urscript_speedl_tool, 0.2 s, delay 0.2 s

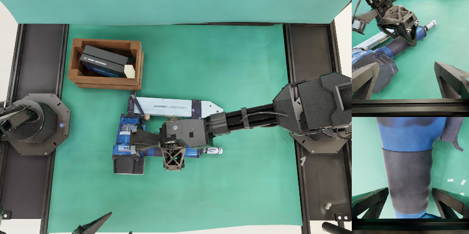R 8 755 48, 7 99 -11, 3 11 99, 68. L -140 632 -156, 67 18 72, 67 25 -69, 68. Camera 781, 1 98 20, 100 -1 0

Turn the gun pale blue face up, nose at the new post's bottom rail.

speedl(in_tool([-0.007, -0.002, -0.117, 0.00, -0.02, 0.01]), a=5) # right
rq_move(0) # right
speedl(in_tool([0.000, 0.000, 0.000, 0.00, 0.00, 0.00]), a=5) # left
rq_move(1) # left
